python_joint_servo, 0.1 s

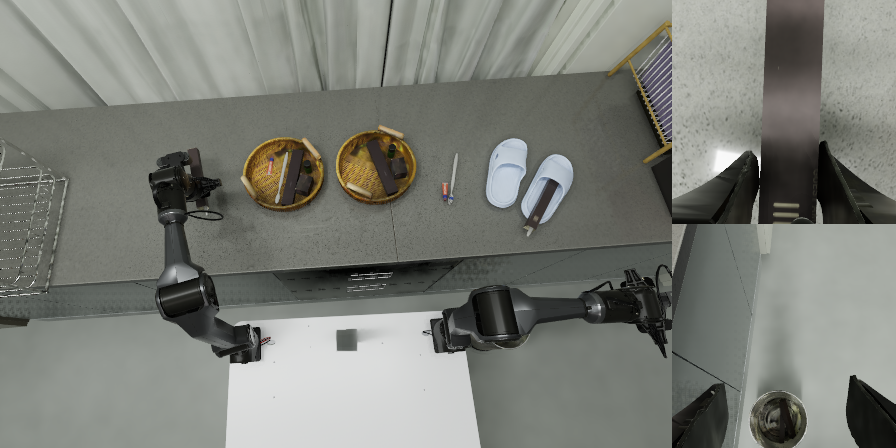R joints -90 82 -73 6 45 -5, 22 -678 173, 7 -67 -74, -99 -10 0, 60. L joints 12 99 -89 0 63 -4, 400 380 113, 37 9 -93, 21 -98 -2, 27. Camera -43 -8 1017, 33 2 -94, -5 -100 -3
right.servo_j([-1.579, 1.439, -1.268, 0.103, 0.784, -0.080])
right.gripper.move(0.060)
left.servo_j([0.209, 1.719, -1.557, 0.004, 1.108, -0.066])
left.gripper.move(0.027)

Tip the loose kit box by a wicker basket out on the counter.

left.servo_j([0.251, 1.770, -1.554, -0.018, 1.016, -0.062])
left.gripper.move(0.025)
